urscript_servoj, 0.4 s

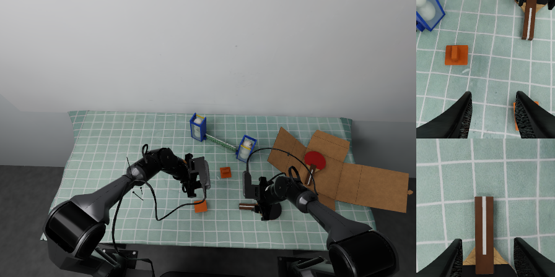R joints 18 86 -37 23 40 -86, 216 -168 61, 2 26 -97, 100 -2 1, 45. L joints -29 98 -63 -41 46 77, 270 18 141, 8 -57 -82, -99 -14 -1, 39. Camera -7 -4 911, 50 1 -87, 3 -100 0
servoj([0.3173, 1.5093, -0.6510, 0.4060, 0.6913, -1.5045]) # right
rq_move(141) # right
servoj([-0.5042, 1.7143, -1.1011, -0.7228, 0.8070, 1.3411]) # left
rq_move(155) # left

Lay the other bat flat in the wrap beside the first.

servoj([0.3186, 1.5551, -0.6236, 0.4432, 0.6352, -1.5406]) # right
rq_move(152) # left
